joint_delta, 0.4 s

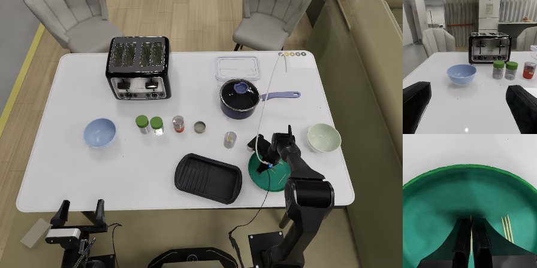R joints -11 111 -65 1 48 -48, 343 -332 15, 0 0 -100, 67 -74 0, 1. L joints -4 1 3 0 5 2, 186 296 185, 100 -1 -7, -1 -100 -5, 82. Camera 5 -46 975, 45 -3 -89, -6 -100 1

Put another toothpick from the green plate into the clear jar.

R510428532501480550499
